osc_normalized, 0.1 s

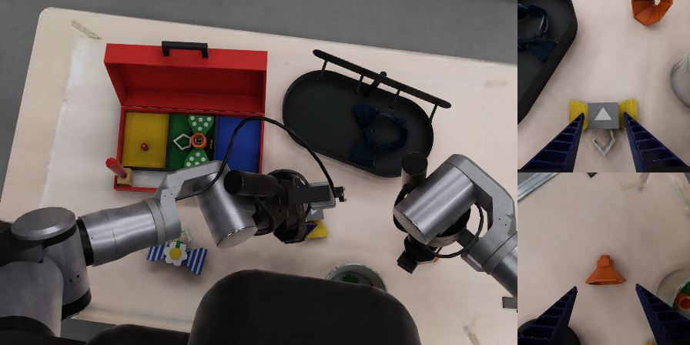R 262 -276 76, -15 -26 -95, -87 49 0, 81. L 300 -67 36, 15 -58 -80, -97 -25 0, 55. Camera 137 10 1222, 18 2 -98, 14 -99 0

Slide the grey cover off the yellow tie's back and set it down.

[0.000, 0.000, 0.000, 0.000, 0.000, 0.000, -0.59, -0.003, 0.001, 0.000, 0.000, 0.000, 0.000, 0.75]
